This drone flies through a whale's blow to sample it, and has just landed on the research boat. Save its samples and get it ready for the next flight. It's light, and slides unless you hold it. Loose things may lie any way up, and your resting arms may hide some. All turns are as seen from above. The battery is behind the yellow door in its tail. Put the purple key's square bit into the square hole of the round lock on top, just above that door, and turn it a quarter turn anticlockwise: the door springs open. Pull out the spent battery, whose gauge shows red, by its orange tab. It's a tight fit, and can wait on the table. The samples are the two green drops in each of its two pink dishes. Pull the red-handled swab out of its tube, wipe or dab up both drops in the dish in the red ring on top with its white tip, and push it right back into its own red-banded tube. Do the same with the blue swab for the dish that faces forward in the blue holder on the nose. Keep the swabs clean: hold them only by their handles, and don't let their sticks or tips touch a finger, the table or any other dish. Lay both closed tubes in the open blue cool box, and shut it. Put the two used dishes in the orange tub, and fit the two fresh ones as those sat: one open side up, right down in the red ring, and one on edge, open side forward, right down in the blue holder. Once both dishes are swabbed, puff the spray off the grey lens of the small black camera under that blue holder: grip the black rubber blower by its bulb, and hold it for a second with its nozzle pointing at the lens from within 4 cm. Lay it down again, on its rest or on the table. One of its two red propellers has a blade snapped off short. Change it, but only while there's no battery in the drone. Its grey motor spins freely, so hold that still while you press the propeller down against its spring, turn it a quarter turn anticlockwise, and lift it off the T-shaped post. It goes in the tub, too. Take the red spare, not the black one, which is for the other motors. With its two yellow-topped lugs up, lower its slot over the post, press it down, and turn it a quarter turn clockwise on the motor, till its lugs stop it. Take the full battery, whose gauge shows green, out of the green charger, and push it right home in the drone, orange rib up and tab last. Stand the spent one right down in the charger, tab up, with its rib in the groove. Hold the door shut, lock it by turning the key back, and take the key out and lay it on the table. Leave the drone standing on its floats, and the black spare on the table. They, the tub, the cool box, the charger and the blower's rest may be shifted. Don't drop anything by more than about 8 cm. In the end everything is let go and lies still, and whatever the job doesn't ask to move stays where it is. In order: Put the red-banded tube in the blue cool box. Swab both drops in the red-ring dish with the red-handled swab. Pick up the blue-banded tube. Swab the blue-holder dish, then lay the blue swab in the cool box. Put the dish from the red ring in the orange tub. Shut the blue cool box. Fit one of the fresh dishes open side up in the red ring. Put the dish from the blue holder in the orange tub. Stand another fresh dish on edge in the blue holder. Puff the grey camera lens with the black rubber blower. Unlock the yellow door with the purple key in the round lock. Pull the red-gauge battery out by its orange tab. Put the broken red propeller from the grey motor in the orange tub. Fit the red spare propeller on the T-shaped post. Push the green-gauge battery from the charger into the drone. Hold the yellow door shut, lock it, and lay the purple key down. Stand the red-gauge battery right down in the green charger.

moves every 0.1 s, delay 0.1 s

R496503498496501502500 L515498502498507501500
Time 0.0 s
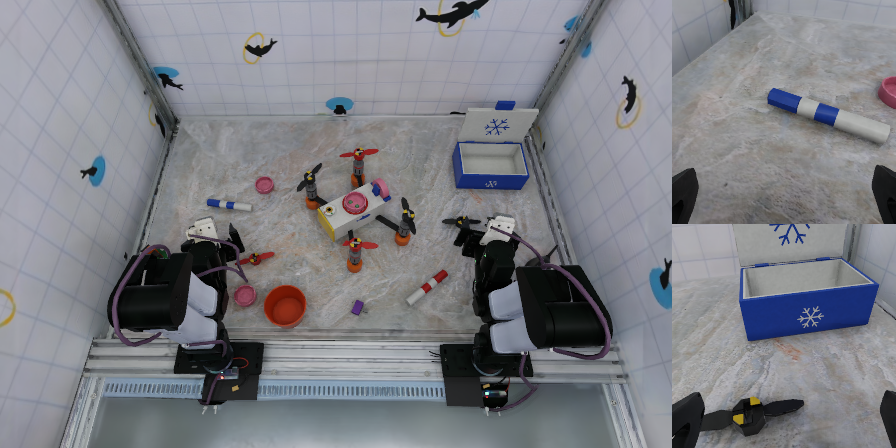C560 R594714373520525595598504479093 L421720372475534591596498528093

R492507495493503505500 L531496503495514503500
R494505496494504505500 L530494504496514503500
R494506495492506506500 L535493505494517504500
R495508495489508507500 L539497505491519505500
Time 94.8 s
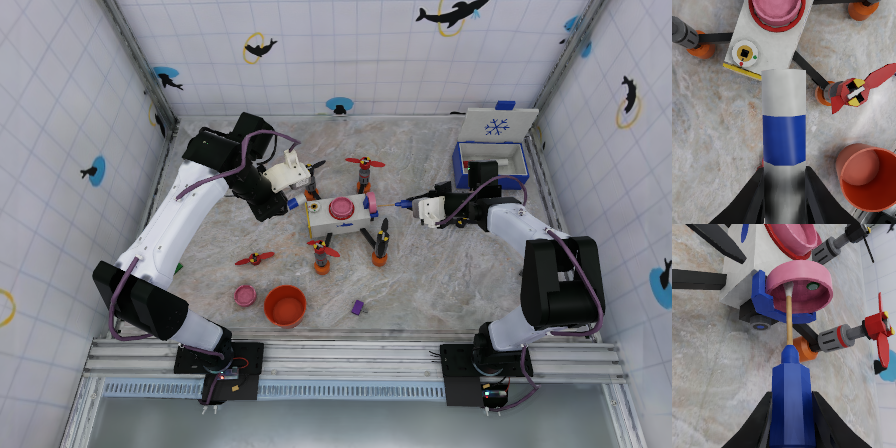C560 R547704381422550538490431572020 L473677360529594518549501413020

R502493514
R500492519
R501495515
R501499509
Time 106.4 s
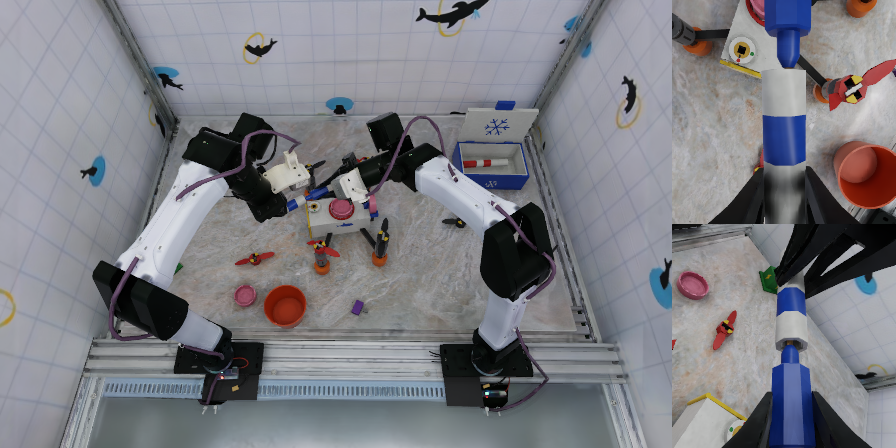C560 R491676371409540488462431562020 L472677360528594517549501413020

R493499499 L503500503
R492499498 L504500504
R491498497 L503500504
R491497495 L503499504
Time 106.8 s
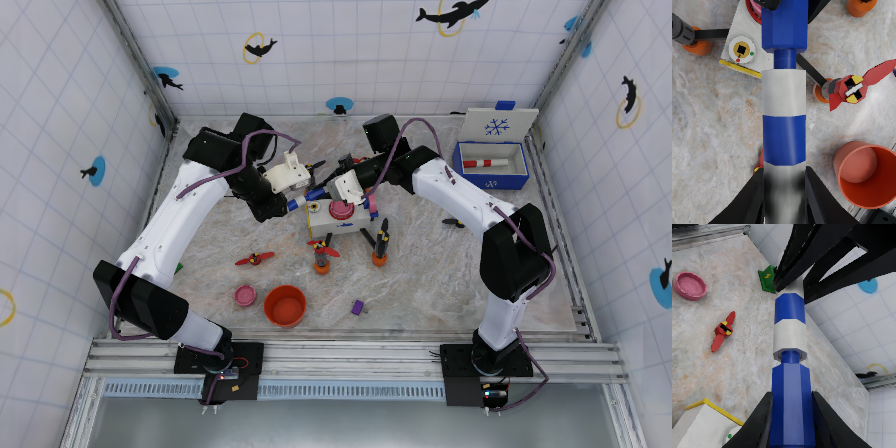C560 R490677370409541489462432563020 L472677360528595516549500413020

R490497495 L503498504
R490497495 L503499503
R490496495 L504498504
R491496496502499502490 L504498504
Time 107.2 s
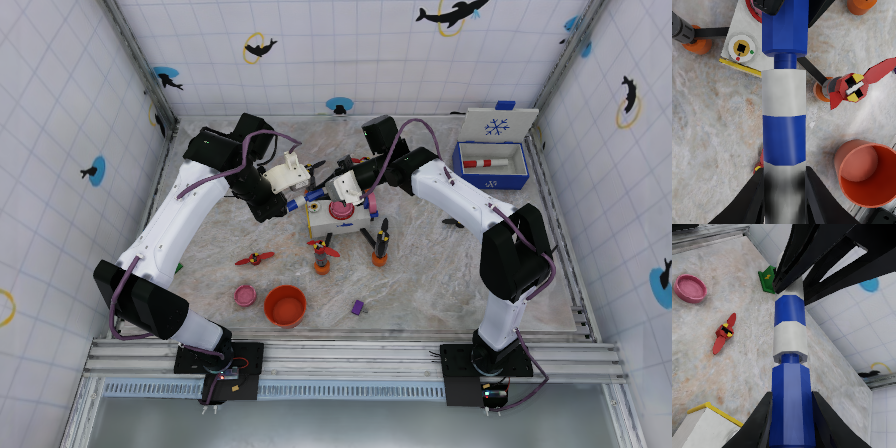C560 R489677370409541489462433564020 L472677360528595516549501413020

R491496496503499502490 L504498504
R491495495503498502490 L504498503
R491494495503498502490 L504497503
R493494495502498502490 L504497503
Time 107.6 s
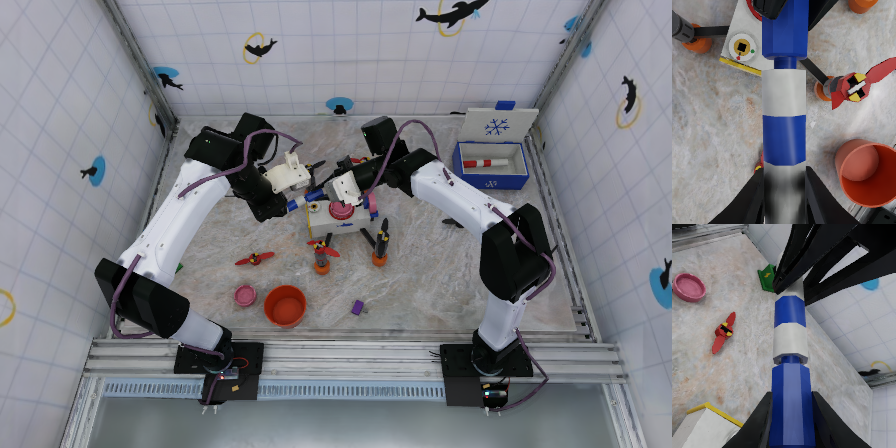C560 R489677370409541490463433564019 L472678360527595516549501413020

R495494497502498502490 L503497502
R497495498 L503498502
R497495498 L503498502
R497495498 L503498502
R497495498 L503498502
R497495498 L503498502
R498496498 L503498502
R498496498 L503498502
R498496498 L503498502
R498496498 L503498502
R498496498 L503499502
R499497499500499501490 L502499501500500499523
R499499500 L500499501500500500523
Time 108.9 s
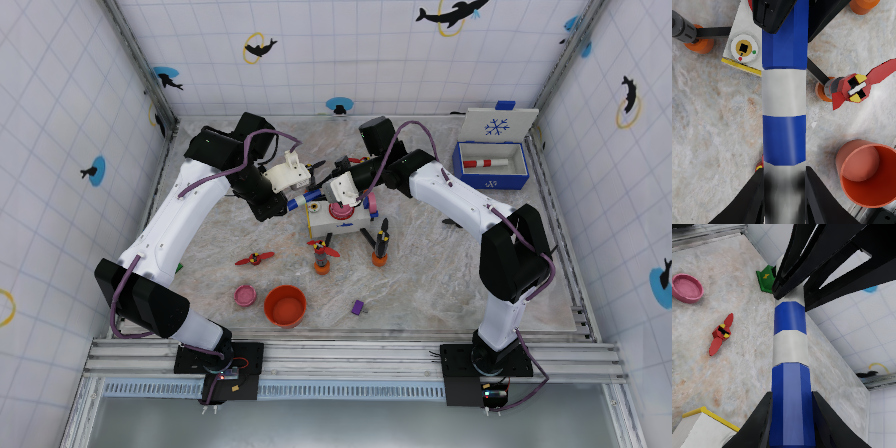C560 R488677370409540490463432563019 L472677360527595516549501413021

L500500500500500500519
R508501508499503499490 L491504494497500503500
R512502513498504499490 L484493488498499504500
R513503514497505498490 L479481486501499503500
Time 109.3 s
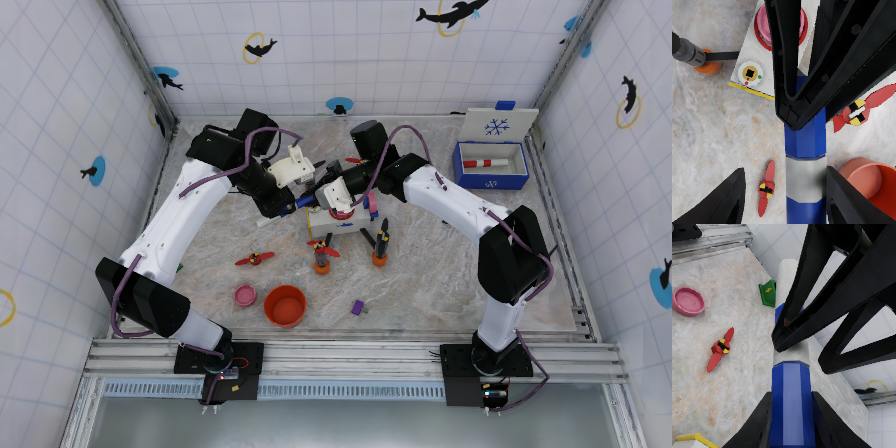C560 R484676366409539487461430560019 L476675363532592521549502413041

R514503514497505498490 L475469483503498502500
R514504514497505498490 L470464478503498502500
R520509517493511499490 L470476476500498504500
R525513519489517501490 L473490474497499505500
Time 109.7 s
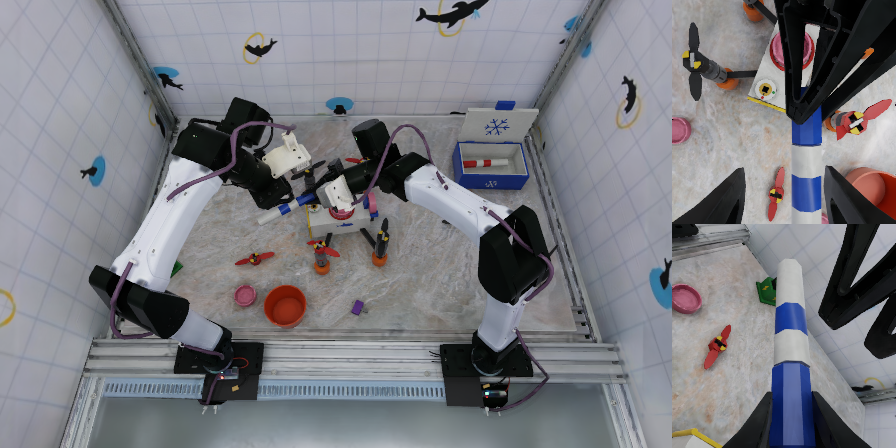C560 R486676368408538489463430561019 L475663364537588530551508414042

R527516518486521503490 L477504475494500507500
R525515521486523504490 L478507478493500507500
R523510525488525506490 L478507479494500507500
R524507528488526507490 L478507479494500507500
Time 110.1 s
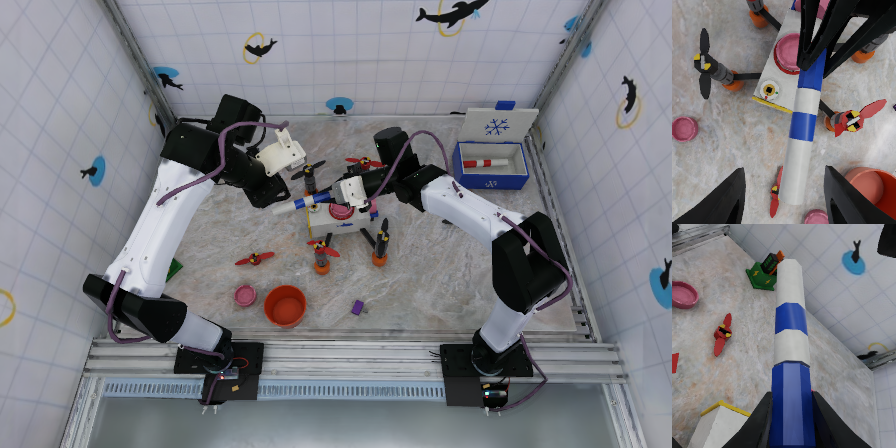C560 R494679370407535499476438575019 L474663363537588530551508415042

R525504528488527508490 L481507481494500507500
R526501528489527508490 L485507483495501506500
R526500527489527509490 L489509488495501506500
R527499527489528510490 L492509493496500505500
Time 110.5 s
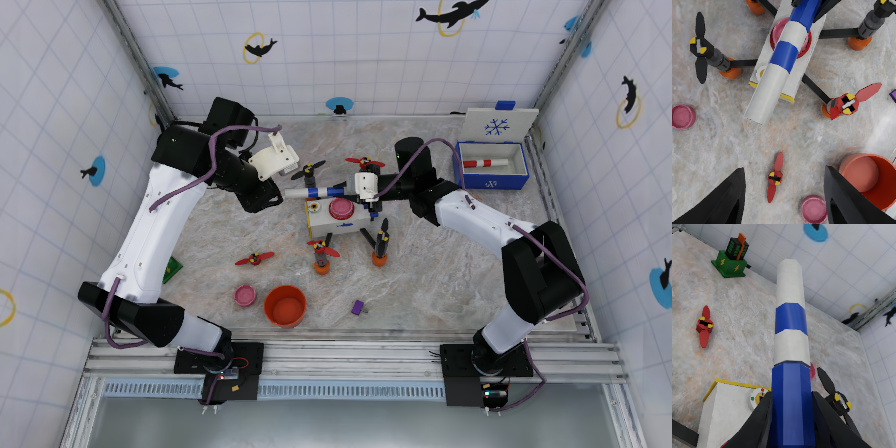C560 R502681376406530518501449586019 L470663359534590528551507414042

R528500527489528510490 L495506496497499503500
R530500527489528510490 L498503499
R528499526490526510490 L510509508498501502505
R525499524491524509490 L521517516497502503505
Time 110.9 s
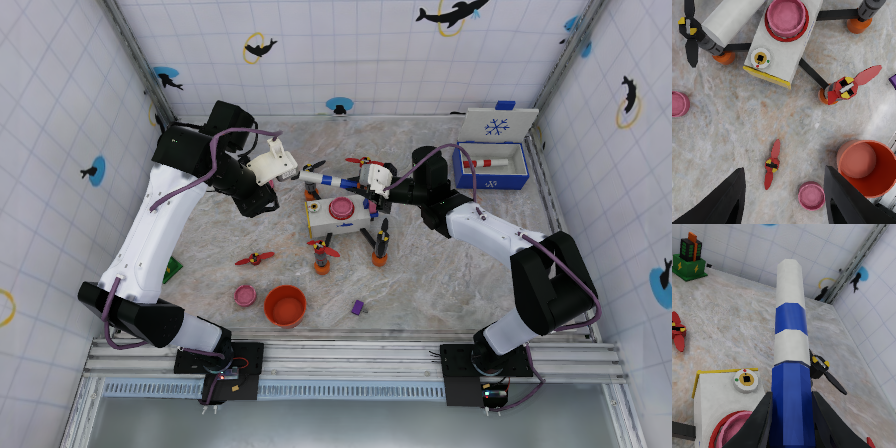C560 R510681380410525536524461589019 L469664358531592526551507414044

R523500522493522508490 L530524523496503504500
R519501518495517506490 L528520523497503502500
R520503517495517506490 L530517527499501501511
R521503517495518506490 L533514529501500500511
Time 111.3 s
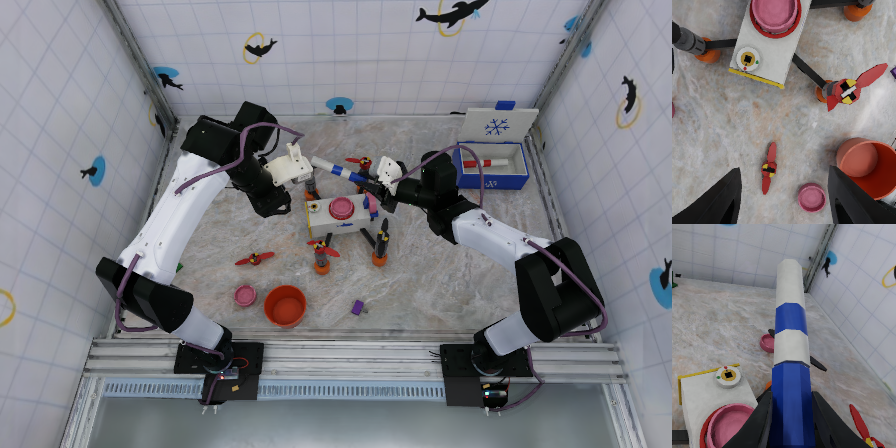C560 R514680382413522544537469588019 L474671361526595517546503411048

R524503517494520506490 L541517531501501500506
R520502516496517505490 L534514527
R521502517496517506490 L534515527502500499511
R523503517496518506490 L535515528502500499511
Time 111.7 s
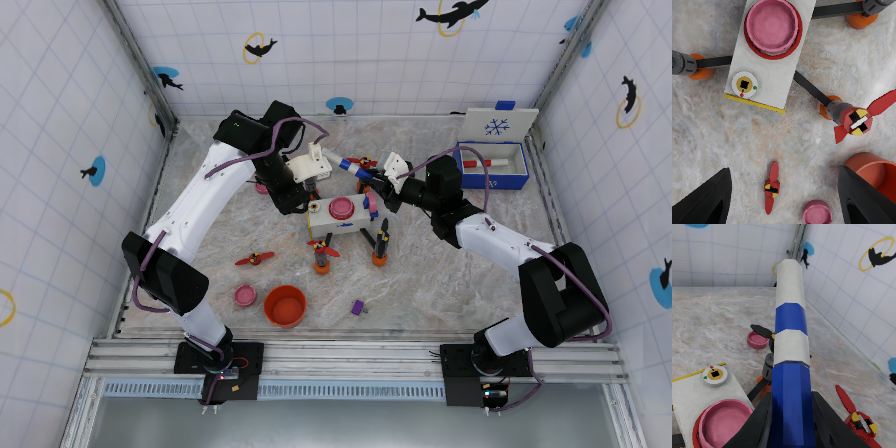C560 R518680385418521554549477584019 L482678367524596514543502410061

R526505517495520507490 L542519531501501500506
R522503515496517505490 L535517526
R522501515497518506490 L533520525500500500500
R524501516496519506490 L533521523501500500500
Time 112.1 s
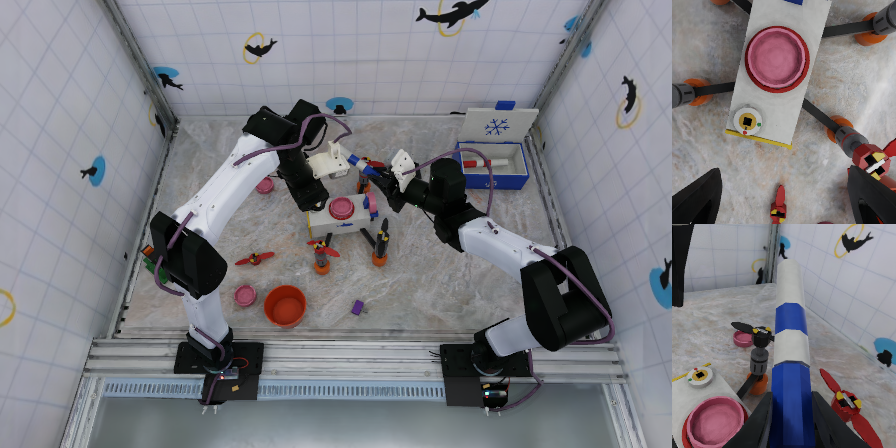C560 R522680387424521561560485579019 L490684372521597511540502408067

R527503517495520507490 L539526526500501501500
R523503515497517506490 L533523521
R527504516495520507490 L523515515
R531504518494523509490 L514505509502498498500
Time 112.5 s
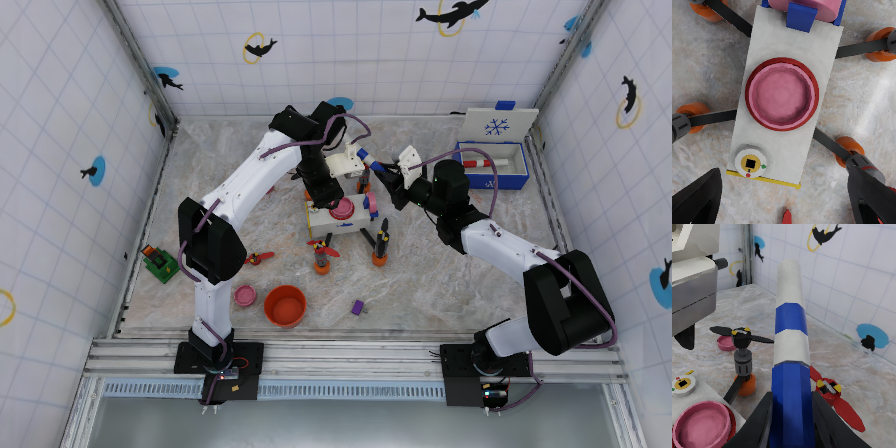C560 R526681389431521569569493572019 L497691377519598508537501407067

R536503520493527511490 L512499508503498497500
R539503521492529511490 L512499507502498497500
R541503520492530512490 L512500507502498497500
R542504520491530512490 L511500506502498498500
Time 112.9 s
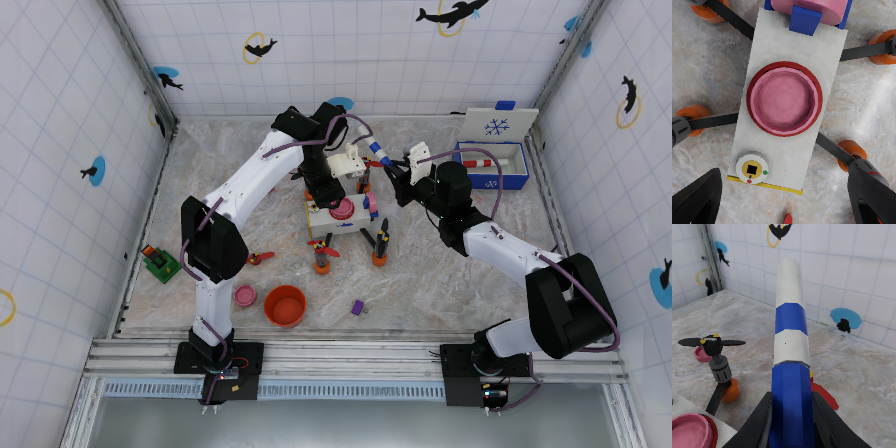C560 R533680393443521580582506557019 L498691378520597510538502408067

R543508519490530512490 L509502504
R544511518489530512490 L505504502
R544511518489531512490 L502504502
R544509517489531512490 L500502501
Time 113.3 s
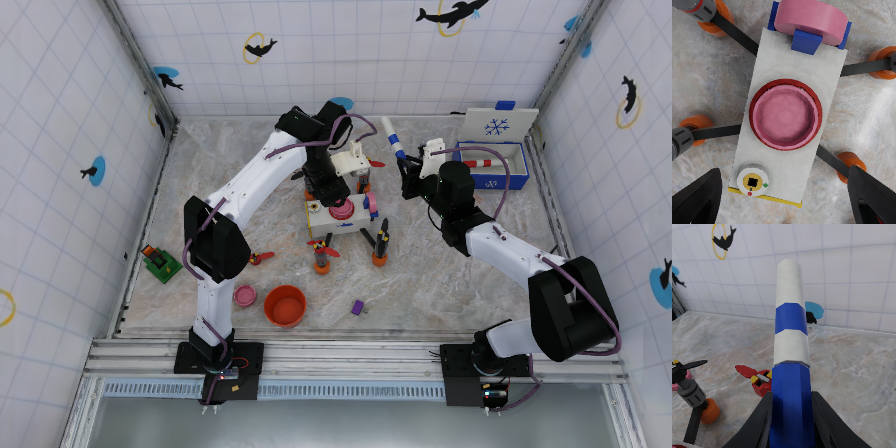C560 R541681396458523588590520538019 L500691379521597511539502408067

R543506517490531512490
R543502518491531512490
R544501518492531512490
R544504517491531511490
